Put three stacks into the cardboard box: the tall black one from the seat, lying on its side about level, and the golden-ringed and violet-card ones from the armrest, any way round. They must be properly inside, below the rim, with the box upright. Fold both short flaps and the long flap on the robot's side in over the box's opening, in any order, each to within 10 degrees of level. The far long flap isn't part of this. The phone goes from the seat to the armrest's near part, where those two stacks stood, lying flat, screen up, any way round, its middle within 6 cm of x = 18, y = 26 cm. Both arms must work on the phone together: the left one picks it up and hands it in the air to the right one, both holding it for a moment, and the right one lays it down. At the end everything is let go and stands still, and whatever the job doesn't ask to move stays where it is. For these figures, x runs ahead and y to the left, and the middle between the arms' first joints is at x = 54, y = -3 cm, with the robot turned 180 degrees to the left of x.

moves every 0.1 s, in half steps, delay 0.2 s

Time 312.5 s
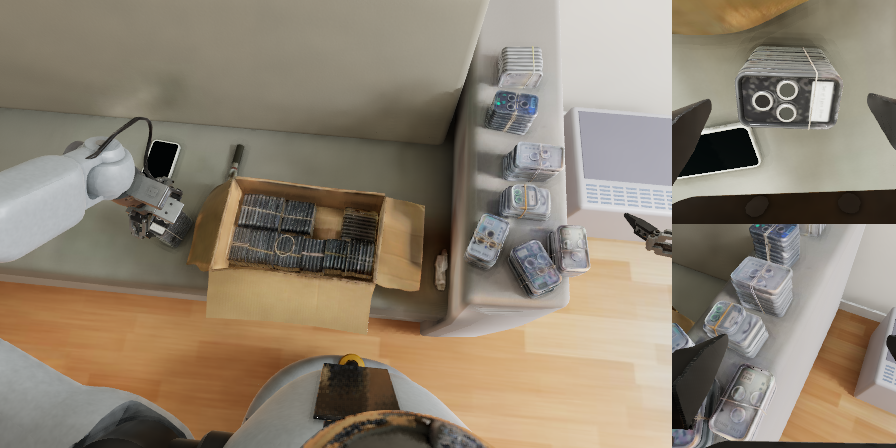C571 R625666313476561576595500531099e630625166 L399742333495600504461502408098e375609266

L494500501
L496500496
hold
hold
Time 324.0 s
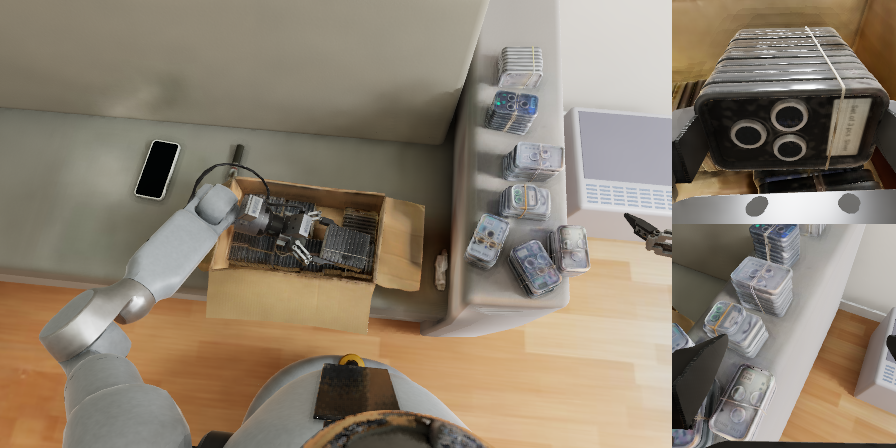C571 R625666313476561576595500531099e630625166 L502749316589540479477500403084e403678259

L498504496500500502505
L498504496
L500504496
L500504496
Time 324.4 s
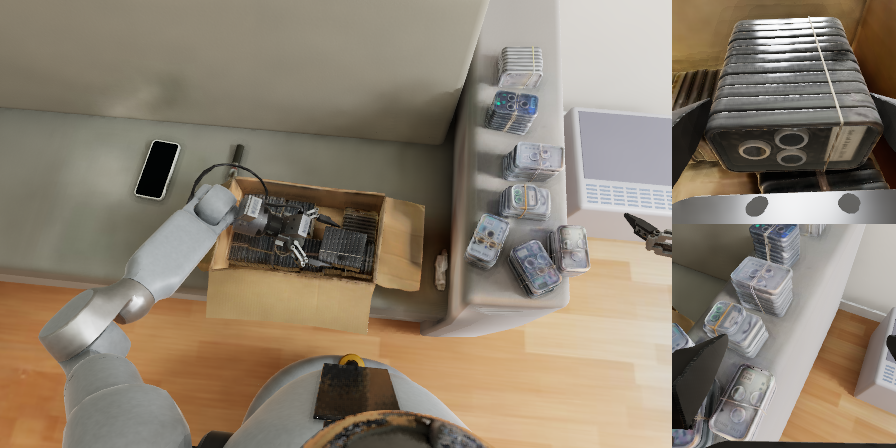C571 R625666313476561576595500531099e630625166 L501751317589541480477500403097e402678259

L500504496
L492494499
L484486502
L478482504
L480480504
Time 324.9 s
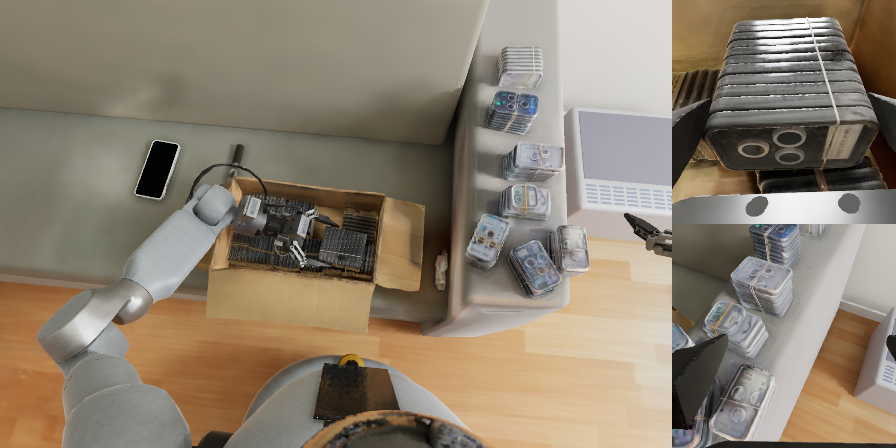C571 R625666313476561576595500531099e630625166 L500750317589541480477501403097e401678258

L480478504
L480478504e479478508
L480478506e479476510
L478482504498498502500
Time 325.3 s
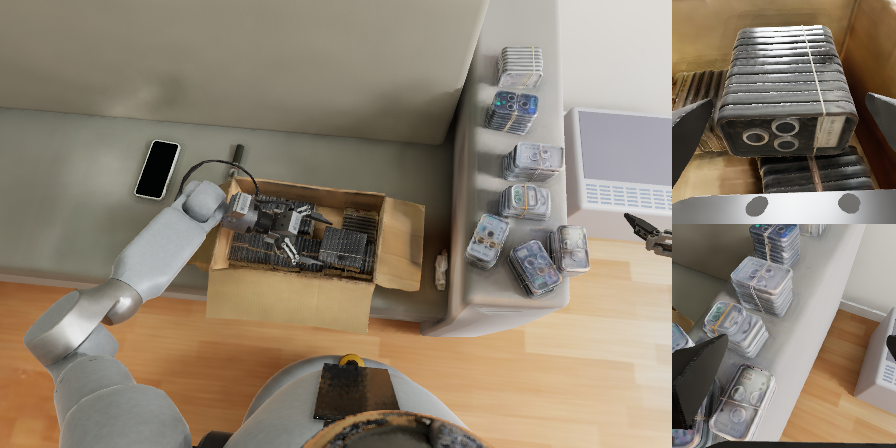C571 R625666313476561576595500531099e630625166 L496746317589541480478500403097e398675258

L480484504
L478486504498496504500
L476484504498494504500
L476480506498494504500
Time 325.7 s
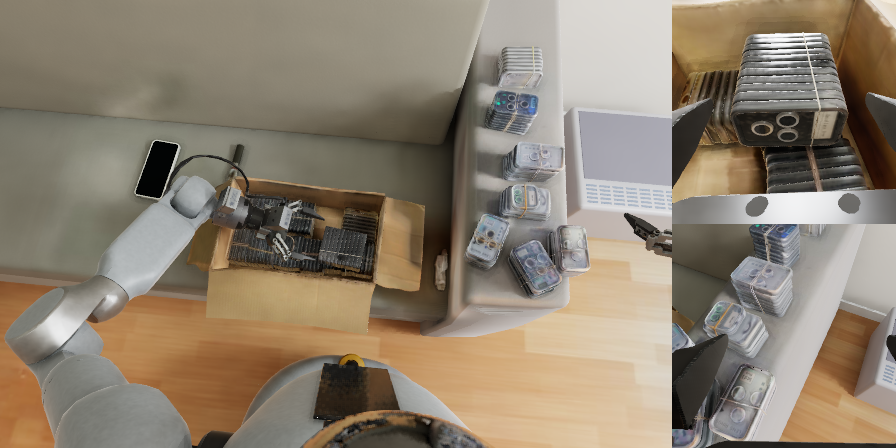C571 R625666313476561576595500531099e630625166 L492742319589542481479500402097e394671258

L478484504498494504500
L480482506498494502500
L480484504498496502500
L478486504498496504500e480476498
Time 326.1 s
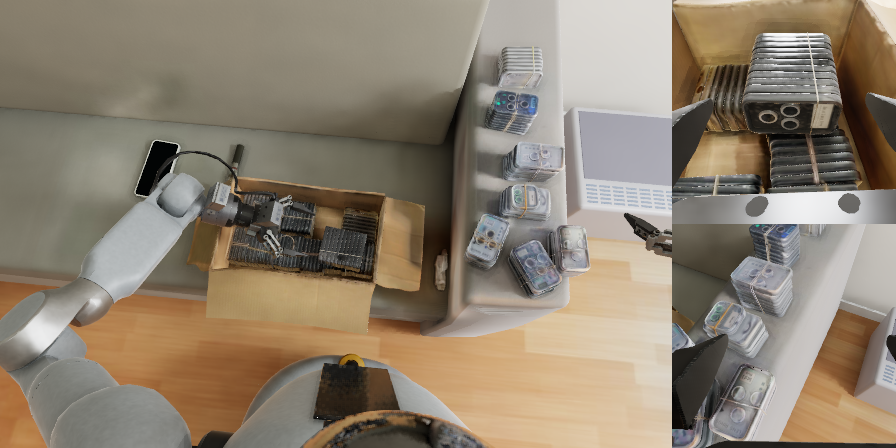C571 R625666313476561576595500531099e630625166 L487738320588544484483499401097e390668256

L478484504498494504500e478474496
L476486504498494504500
L478486504496494504500
L476484506496492504500
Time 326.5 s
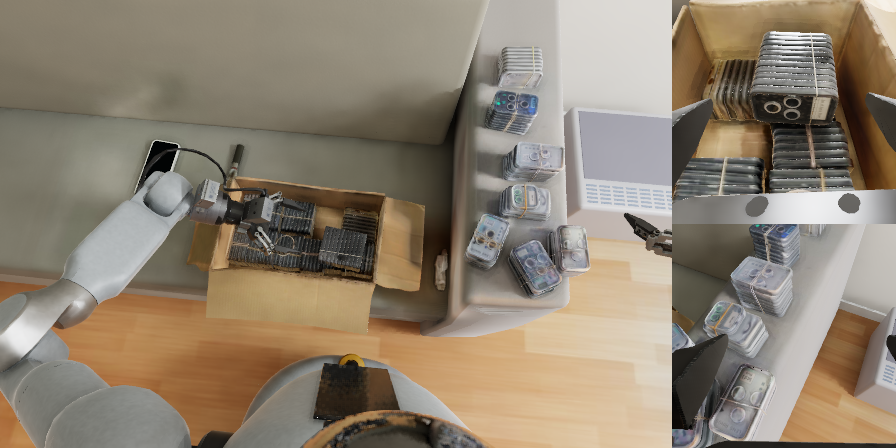C571 R625666313476561576595500531099e630625166 L482735322588546487487498401097e386664254

L478484506498492504500
L478486504498494504500
L480486504498494504500
L476486506498494504500
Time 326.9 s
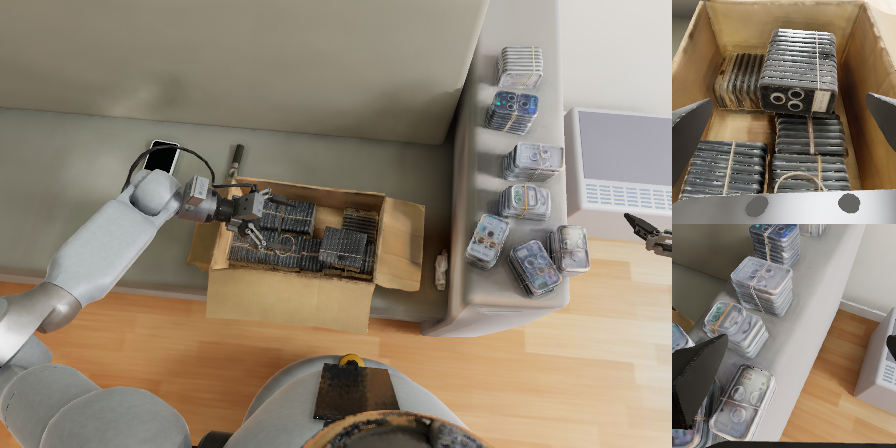C571 R625666313476561576595500531099e630625166 L478732323587548491492497400097e382660252

L476486504498494504500
L476486504498494504500
L478486506498494504500
L478486506496492504500
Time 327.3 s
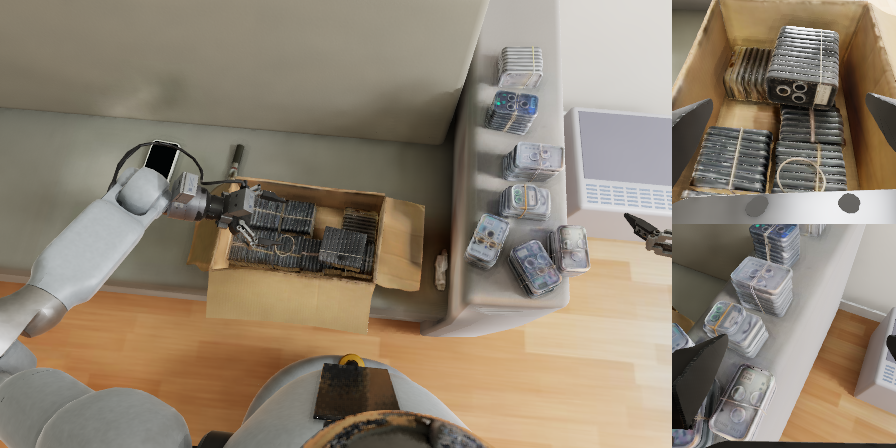C571 R625666313476561576595500531099e630625166 L473729324586550495496496400097e379656250

L476484506496492504500
L474486504498494504500
L478486506498494504500
L478488504498494504500
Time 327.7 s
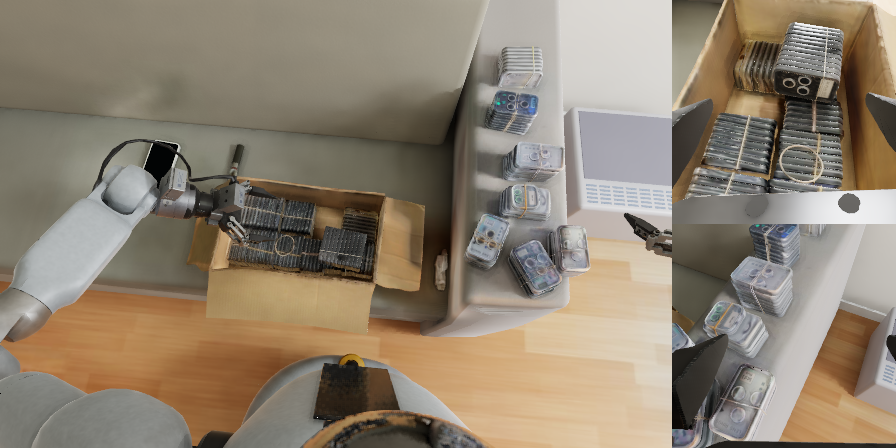C571 R625666313476561576595500531099e630625166 L468725326585552498501495400097e376652248

L476486506498492504500
L475488506496492504500
L476486504498494504500
L476486506498494504500
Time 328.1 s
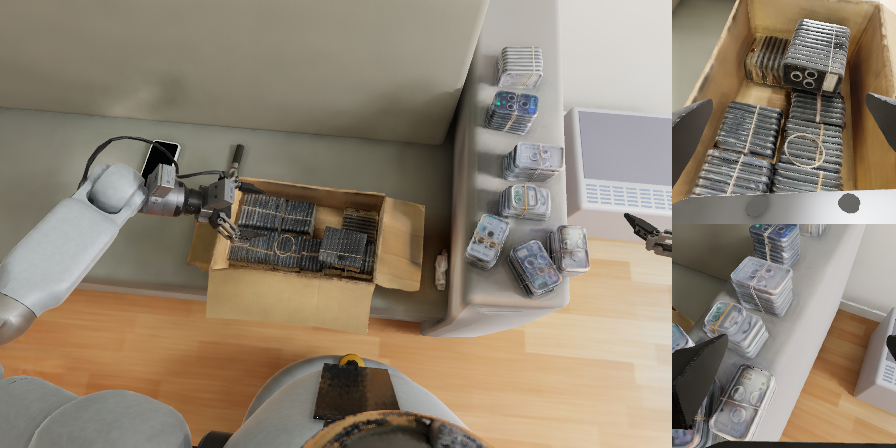C571 R625666313476561576595500531099e630625166 L463722328584555502506494400097e374648246

L476486506498492504500
L476486506498492504500
L482490504496494504500
L482490504497492506500
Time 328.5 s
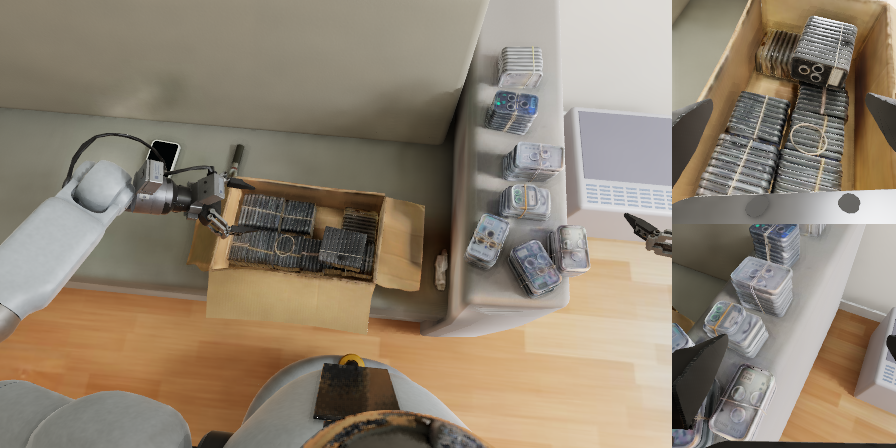C571 R625666313476561576595500531099e630625166 L459719329582557506511494401097e372644244

L478488506499488506500
L475486506499488506500
L476488502497488508500
L476486504497488508500
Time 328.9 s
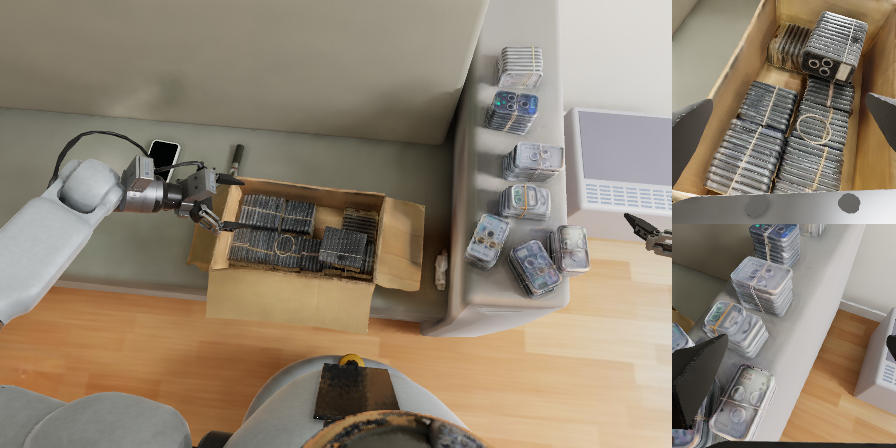C571 R625666313476561576595500531099e630625166 L454716331579560511518494402097e370640242

L484490502496492504500
L484492502496490504500
L478490504497488508500
L475486506497488508500
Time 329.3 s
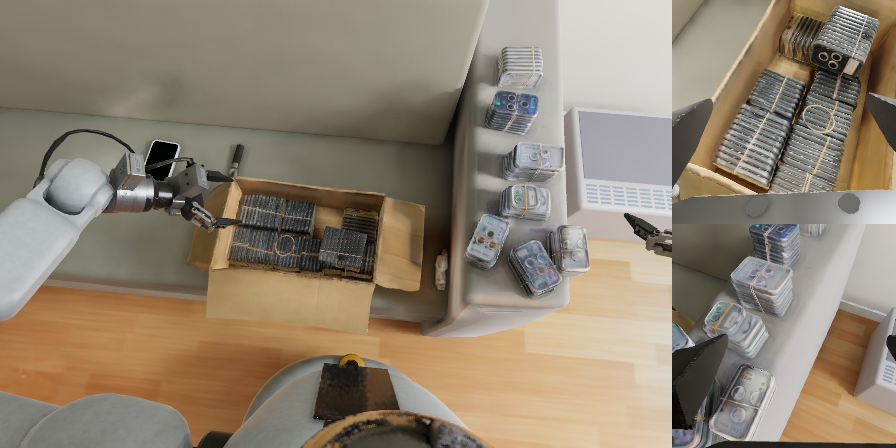C571 R625666313476561576595500531099e630625166 L450714332576563516526493404097e368634239

L478486506497488506500
L476488504497488508500
L482492502499492506500
L484490502498490504500
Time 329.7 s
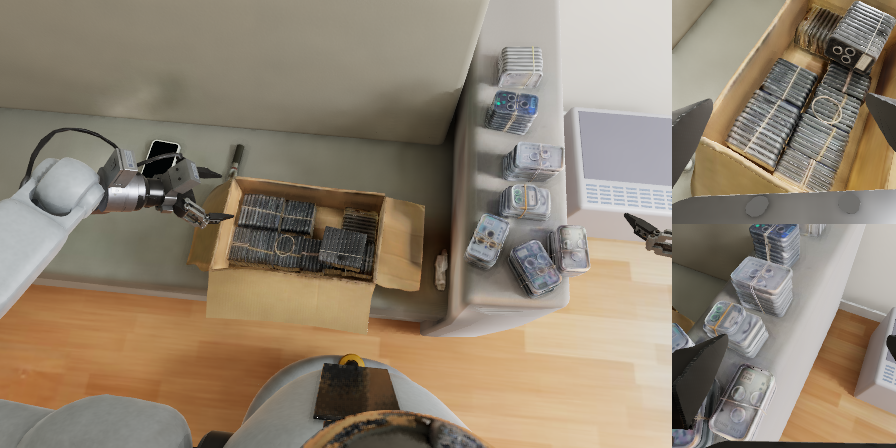C571 R625666313476561576595500531099e630625166 L445711334571567521535493407097e366629237

L478490504497488506500
L474488504497488508500
L476486506497488508500
L476486506497488508500
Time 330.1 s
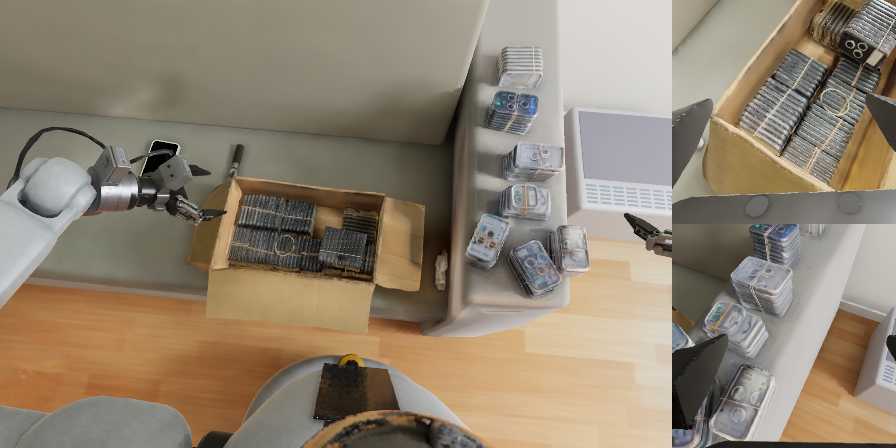C571 R625666313476561576595500531099e630625166 L441709335566571526542493410097e365624235

L484488504499492506500
L482490504499492506500
L478488506497488506500
L475484506499486506500
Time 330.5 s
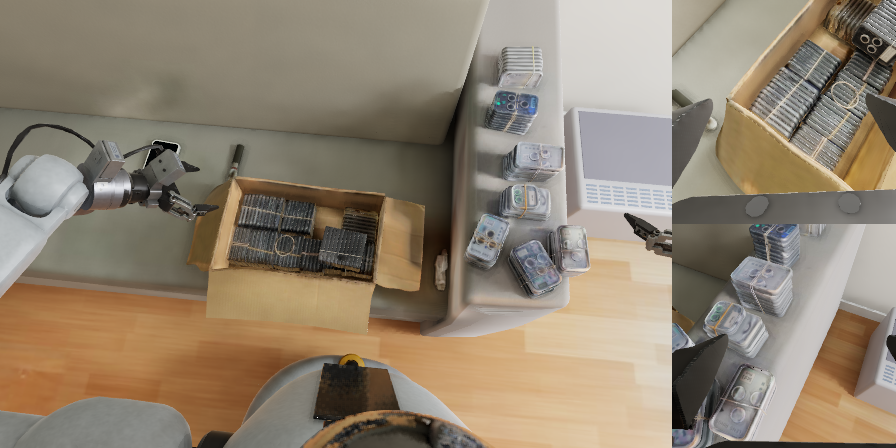C571 R625666313476561576595500531099e630625166 L437706336560574530549494413097e365620233

L475484506499488506500
L474488504497488508500
L482490504497490506500
L488492503498494504500
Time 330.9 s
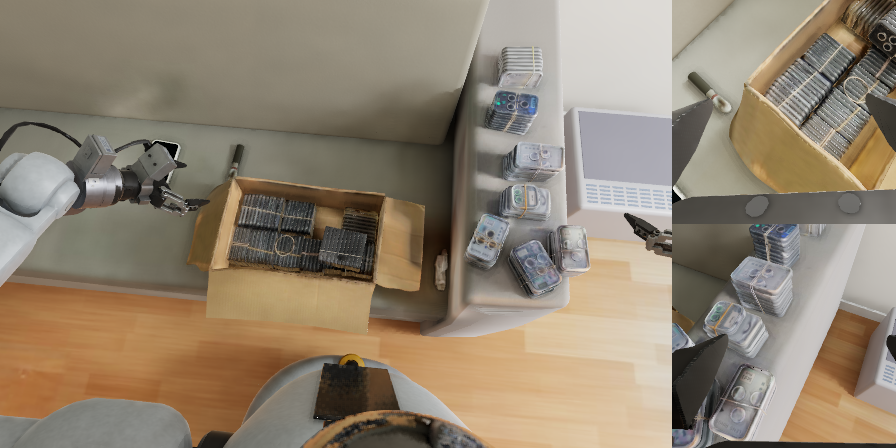C571 R625666313476561576595500531099e630625166 L431703338554577534557496418097e364616231

L488494503498494504500
L486494503498494504500
L488492503498494504500
L488494501498494504500
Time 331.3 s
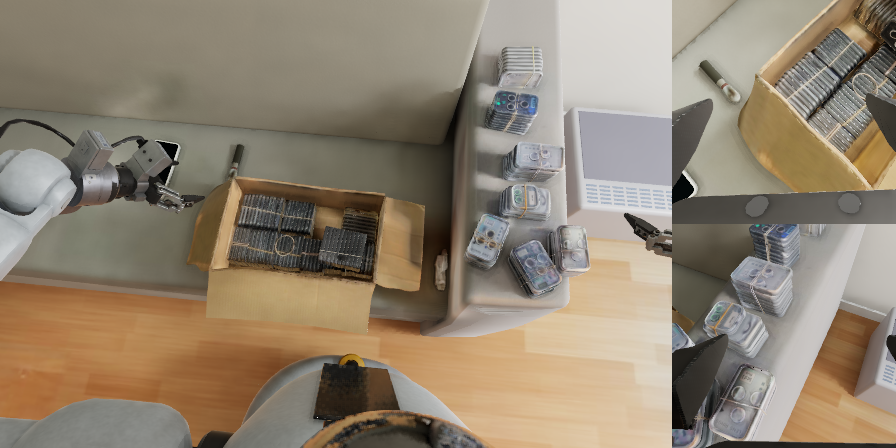C571 R625666313476561576595500531099e630625166 L429702339550579536562497421097e364614231

L490494501
L492496501498496502500
L490496501498494502500
L490496501498494504500
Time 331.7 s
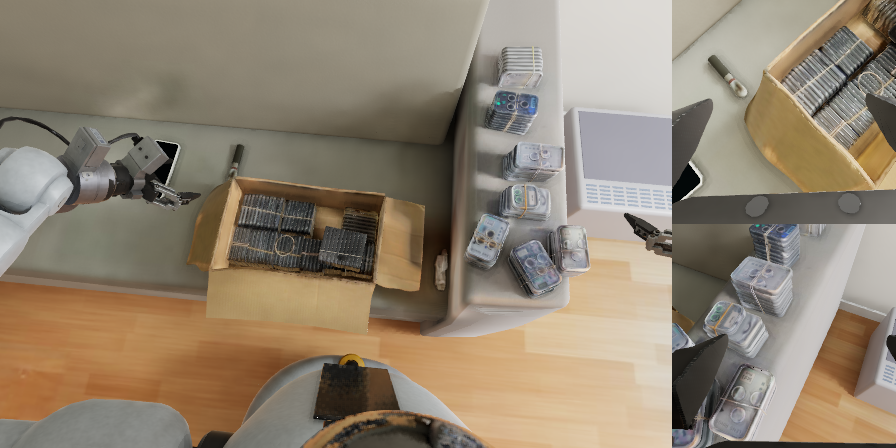C571 R625666313476561576595500531099e630625166 L427701339547580537564498423097e364613230

L490496501
L492494503500496502500
L488496501498496502500
L488498499498496504500
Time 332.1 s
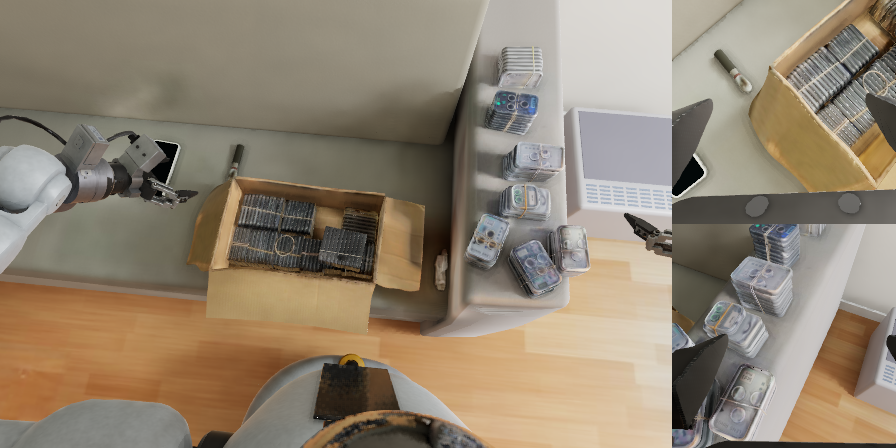C571 R625666313476561576595500531099e630625166 L425699340545581538567498425097e364612230

L490496501498496504500
L492496501498496502500
L496496500
hold
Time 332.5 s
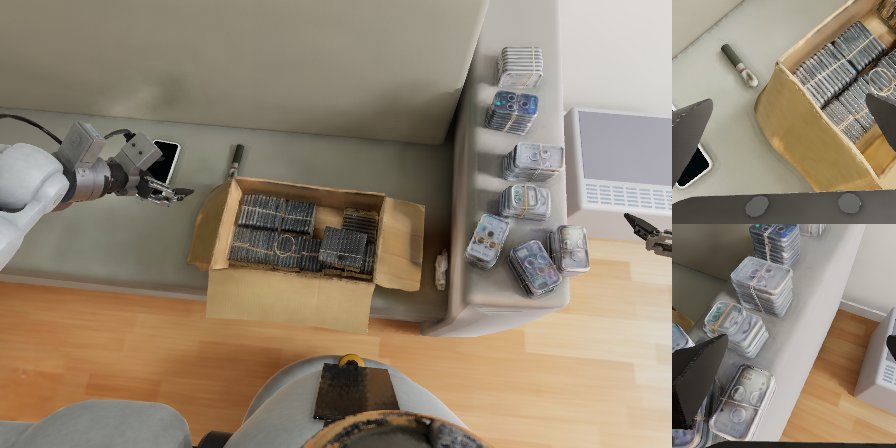C571 R625666313476561576595500531099e630625166 L424699340542582539568499427097e364612229

hold
hold
hold
hold
hold
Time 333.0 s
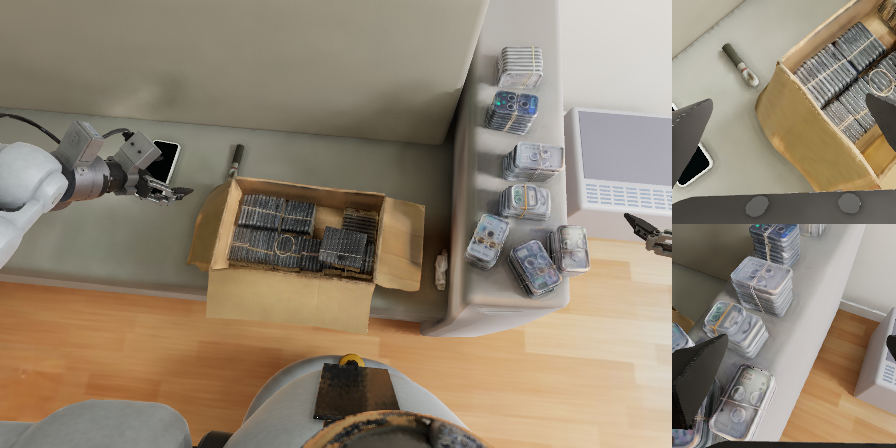C571 R625666313476561576595500531099e630625166 L423698340542582539569499428097e364611229

hold
R494502503e502500504
R475506512500494502500e507504513
R446514523500486504500e517506529
R421520532500478504500e524508544
R401524534498474502500e527506556
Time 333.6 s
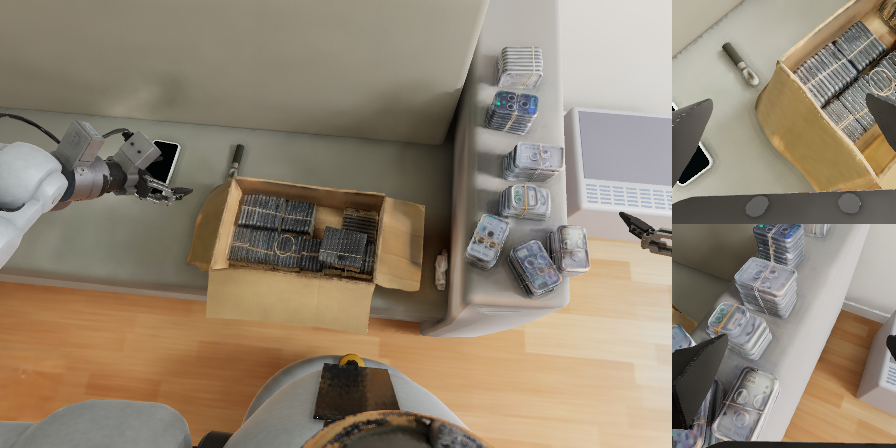C571 R622666315473560575594500533099e631625169 L423698340542582539569499428097e364611229

R385526535498470502500e533502567
R372528530498464500500e533494575
R369532519496462496500e534484581
R376534506493462493500e530474581
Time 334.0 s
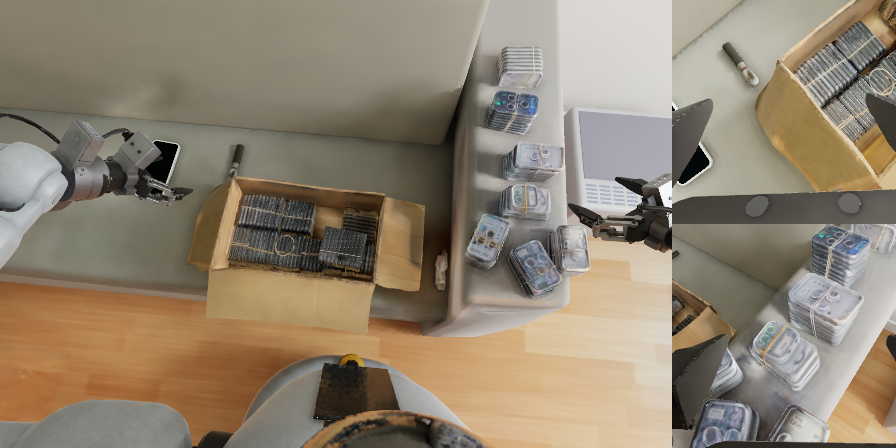C571 R602671322458560568586502551099e637626180 L423698340542582539569499428097e364611229

R387536495493462491500e526462582
R406540483493464487500e521450576
R427544473490468483500e515440571
R450544465488470481500e510432563
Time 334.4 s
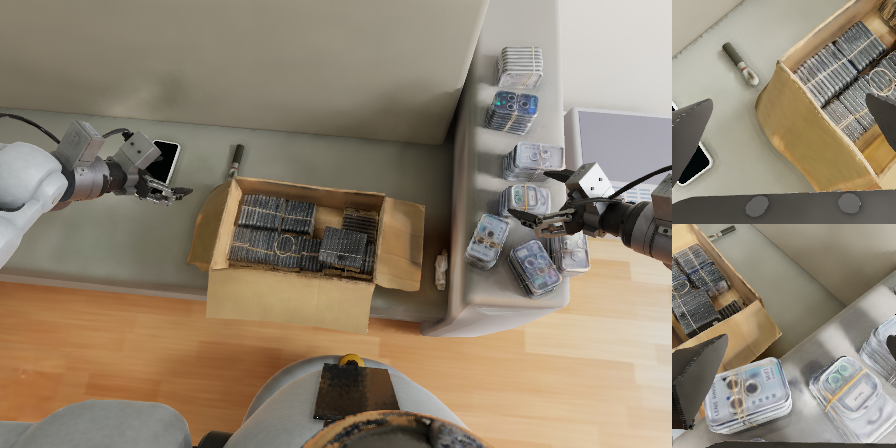C571 R578678323446566552570500572099e643620196 L423698340542582539569499428097e364611229

R474544460490474479500e503430552
R498542460490480479500e498422540
R520542456490484477500e495414531
R534534459490488477500e490426519
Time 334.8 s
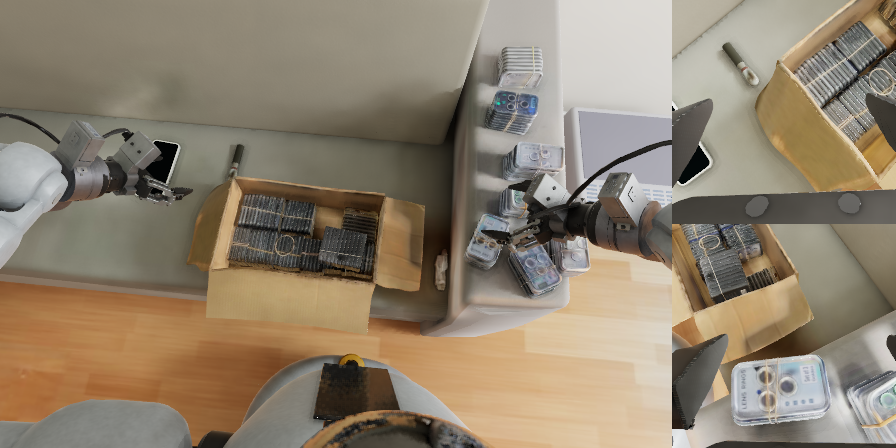C571 R569686316446576537554498584099e644607207 L423698340542582539569499428097e364611229

R537526464490492481500e489440511
R533518471493494487500e490450505
R528512477495496490500e492464501
R519508486497498492500e494478499
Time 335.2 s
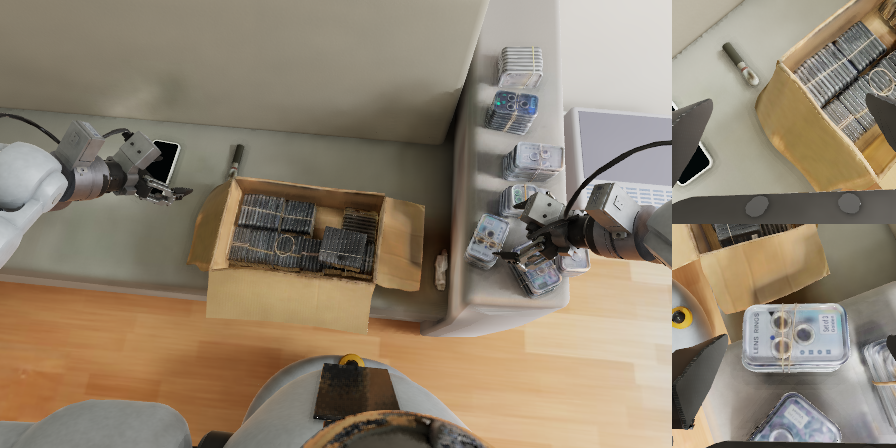C571 R575692309455585528547496588099e643593212 L423698340542582539569499428097e364611229

R508502495e498490498
hold
hold
hold
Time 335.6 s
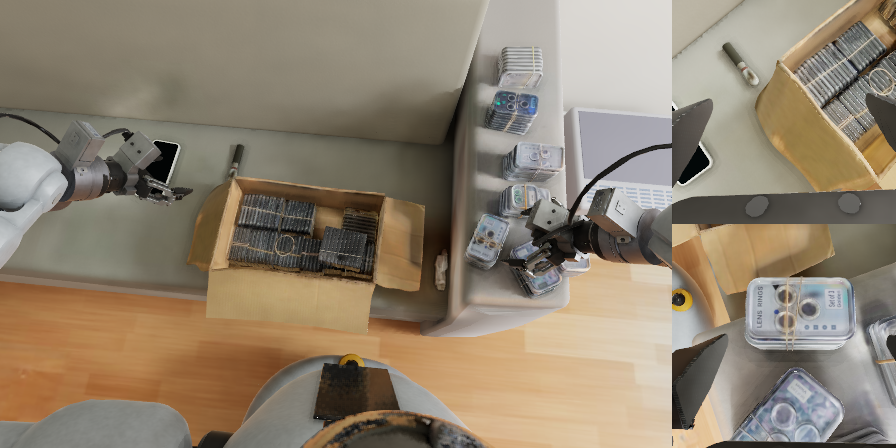C571 R578694307458587525545496589099e642589212 L423698340542582539569499428097e364611229

hold
R494516503
R488530505
R486532503
R488526505
R490520505
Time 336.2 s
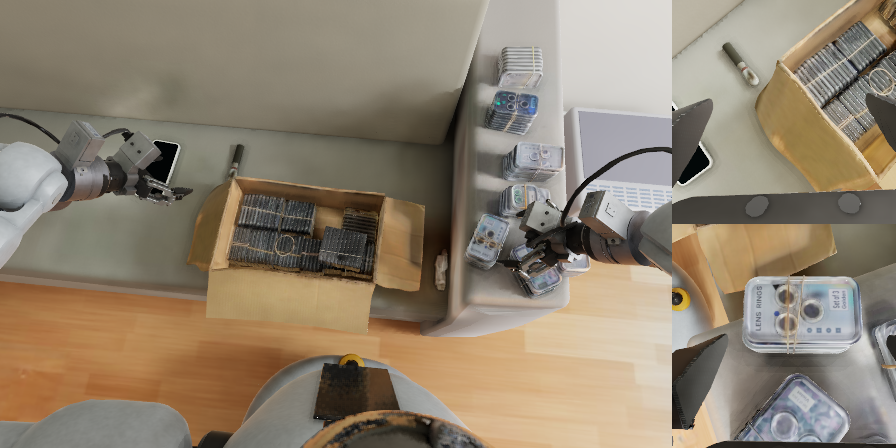C571 R577697307459588525545496589099e642590215 L423698340542582539569499428097e364611229

R494516505500498502500
R496512502e496488518
R496510504e496488518
R496512502
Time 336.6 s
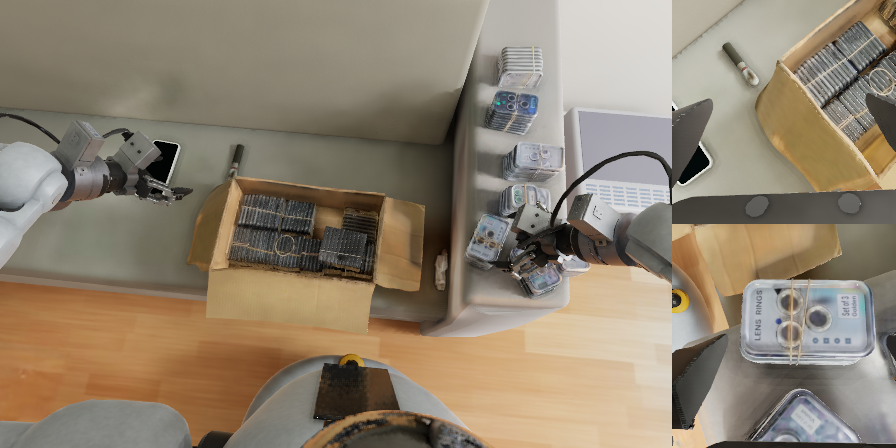C571 R575701308458587525545496589099e642590219 L423698340542582539569499428097e364611229

R494514503
R494510505
R496504502
hold
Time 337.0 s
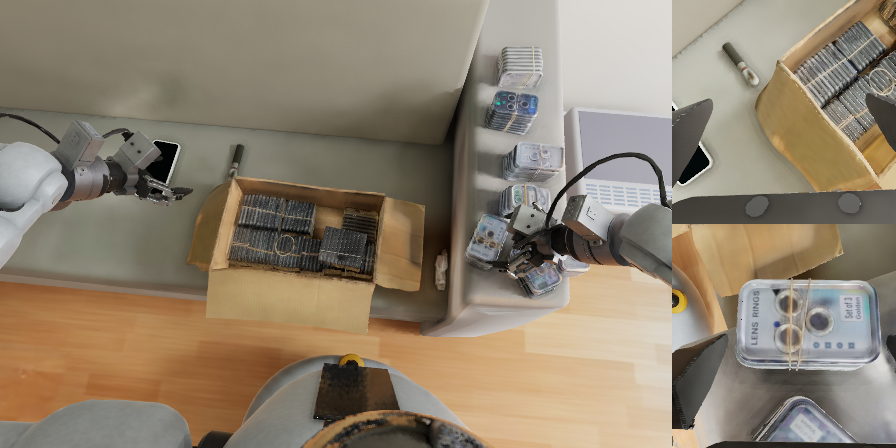C571 R574704308458587525545496589099e641588222 L423698340542582539569499428097e364611229

hold
hold
R498502504
R498506504
R498508502
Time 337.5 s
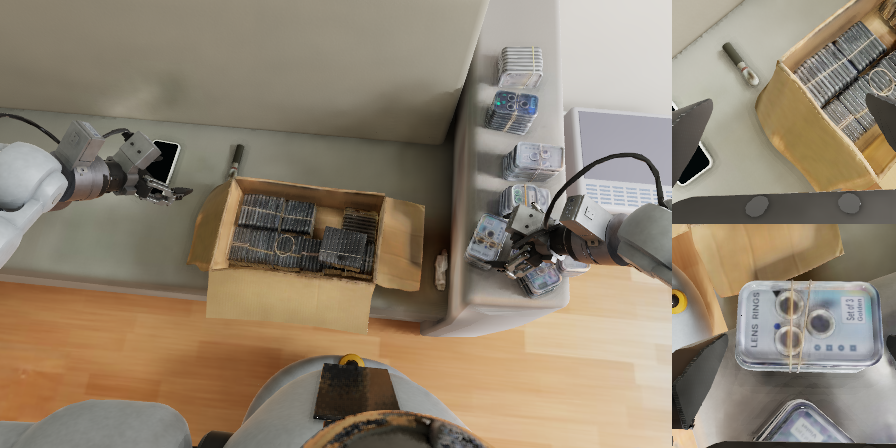C571 R574704308458587525545496589099e641588223 L423698340542582539569499428097e364611229

R496508502
R494510503
R494512505
R492516505
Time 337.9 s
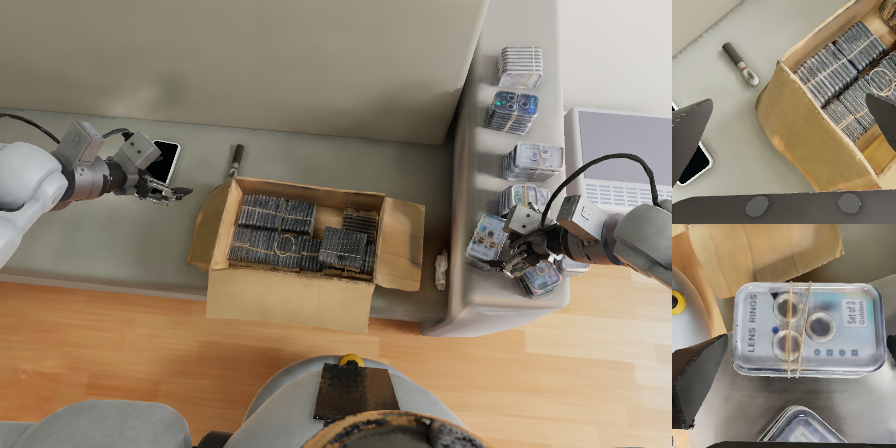C571 R573705309458587525545496589099e641588225 L423698340542582539569499428097e364611229

R490520505
R494512503500500500460
R498504500500500500460
R500500502500500500460
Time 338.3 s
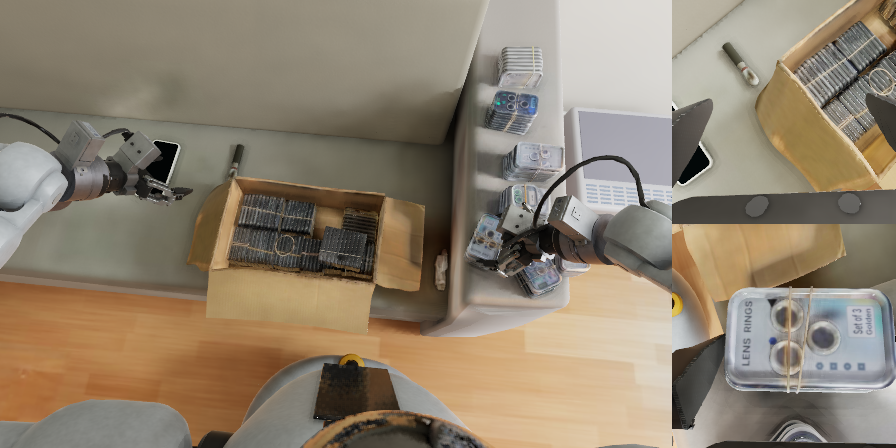C571 R572708310458587525545496589095e640588228 L423698340542582539569499428097e364611229

R500500500500500500460
R500500500500500500460
R490492501
R480484502
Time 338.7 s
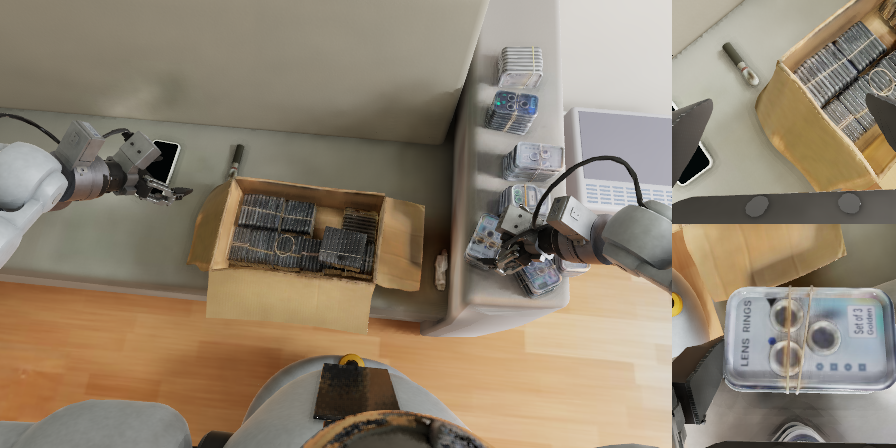C571 R572709310458587525545496589092e640588229 L423698340542582539569499428097e364611229

R462452502
R450424501
R464444501
R486480501
